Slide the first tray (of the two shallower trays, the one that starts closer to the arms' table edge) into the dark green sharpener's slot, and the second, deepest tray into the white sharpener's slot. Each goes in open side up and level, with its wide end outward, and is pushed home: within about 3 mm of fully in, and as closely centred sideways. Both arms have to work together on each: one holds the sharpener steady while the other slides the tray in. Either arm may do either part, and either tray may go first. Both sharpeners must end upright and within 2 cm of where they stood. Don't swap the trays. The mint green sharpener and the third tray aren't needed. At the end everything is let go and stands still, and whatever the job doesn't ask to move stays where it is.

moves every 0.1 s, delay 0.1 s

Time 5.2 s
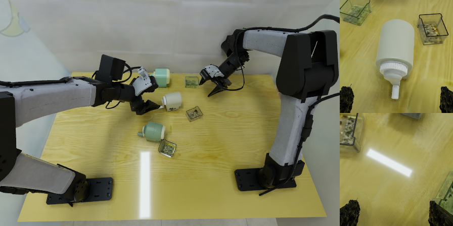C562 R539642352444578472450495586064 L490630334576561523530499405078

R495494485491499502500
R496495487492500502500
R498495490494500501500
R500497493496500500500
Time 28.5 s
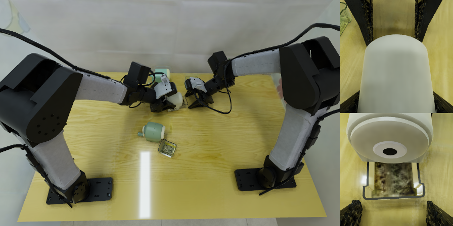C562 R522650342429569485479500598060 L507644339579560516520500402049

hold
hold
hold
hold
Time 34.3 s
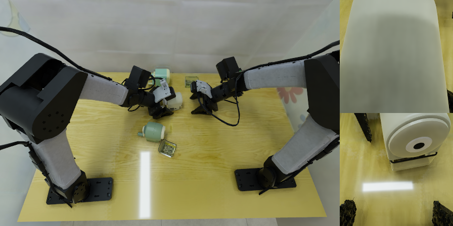C562 R528645335428569504509504600071 L504650337573566515523496403076

R537481516504532497500 L496460503505503492500
R538481516504532497500 L488450500505503493500
R538481516504532497500 L482441499506504493500
R538482517504532496500 L486433494506507496500
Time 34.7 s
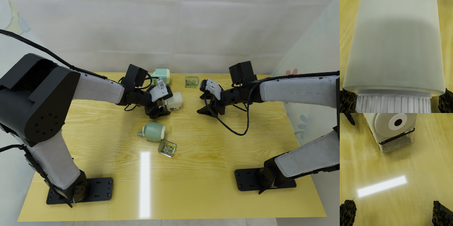C562 R534642335432570519531504595071 L498647337571569515526495403076

R538483516504531496500 L491432489505511500500
R534485515503526496500 L500438481504514505500
R530487515503522497500 L505441478504516509500
R524490514504516497500 L509453468504516513494
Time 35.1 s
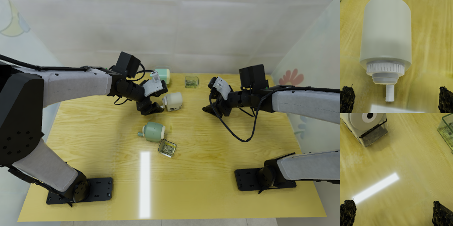C562 R540639336438571533550504586071 L493636333565576508519495402076

R520493512504512497500 L514462459503517515494
R518493512505509497500 L514468456504516516492
R516491513505507497500 L512469459505515516495
R516491513506507497500 L512467463506514516500
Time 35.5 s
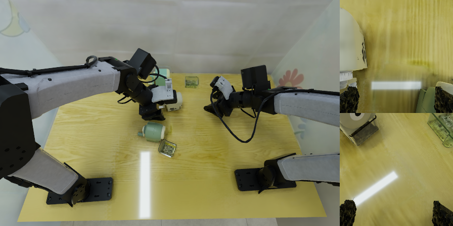C562 R542640336440572535555505584071 L497634316542591495500494400066

R516490512506507497500 L513466465507513515500
R513491510505505498500 L514468465508512515500
R508495506503503499500 L513474464507511515500
R504499503 L512483465507510515500
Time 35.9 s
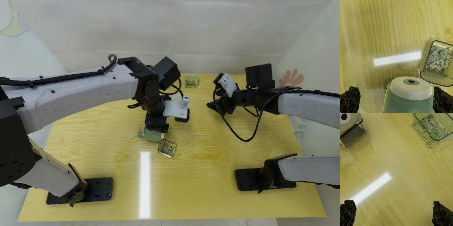C562 R545638339443572541559500581071 L500630303520598494484497401066

L511491469506508515500
L509494480505504510500
L509496485505503509500
L510495488505503507500
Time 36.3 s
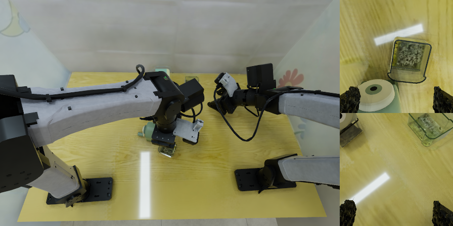C562 R545638339444572541559500580071 L501633295502600496475497403066

L513496489505503506500
L514494489503502502500
L512494493503502501500
L512493496503501500500
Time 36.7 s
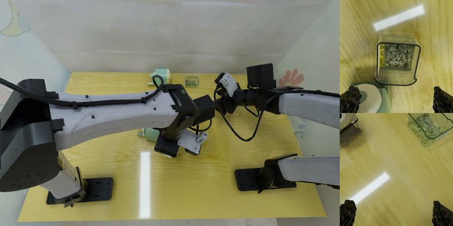C562 R546638339444572541560500580071 L501637291489599501470497405066

L514494496503502500500
L514495495503502500500
L513494495502502500500
L513494496502502500500
